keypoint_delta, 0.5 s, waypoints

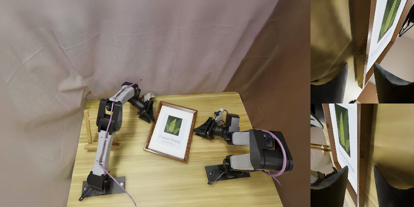R 212 889 341, -75 48 46, 47 87 -13, 41. L -45 891 416, 73 58 -36, 58 -80 -13, 42. Camera 917, -2 86 51, 100 3 0

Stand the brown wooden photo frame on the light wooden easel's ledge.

R479504504502504502508510495 L523502488498503496491508501
